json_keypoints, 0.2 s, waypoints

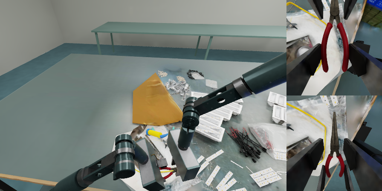R 364 -131 110, -1 -1 -100, -98 -22 1, 36. L 345 -62 105, 10 -42 -90, -98 -22 -1, 47. Base. Camera 102 1 682, 79 1 -61, 1 -100 0
{"right": {"points": [365.3, -130.4, 230.4, 391.5, -124.8, 110.1, 336.4, -137.3, 110.8]}, "left": {"points": [333.1, -11.9, 213.6, 312.1, -69.3, 105.1, 377.6, -54.7, 105.4]}, "base": [0.0, 0.0, 0.000]}

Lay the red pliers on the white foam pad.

{"right": {"points": [372.6, -144.6, 267.5, 399.2, -139.7, 147.3, 345.0, -152.1, 147.7]}, "left": {"points": [332.9, -11.9, 213.6, 316.0, -68.4, 105.0, 373.9, -55.5, 105.5]}, "base": [0.0, 0.0, 0.001]}
